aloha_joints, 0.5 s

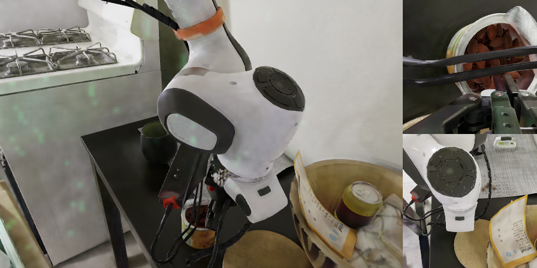R joints -10 14 -20 -142 40 144 -7, 397 -191 65, 8 30 -95, 84 49 22, 6. Camera 107 -428 500, 61 59 -53, 71 -70 5
[-0.173, 0.252, -0.355, -2.473, 0.699, 2.509, -0.117, 0.06]

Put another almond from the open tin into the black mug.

[-0.078, -0.059, -0.340, -2.601, 0.384, 2.470, 0.297, 0.00]
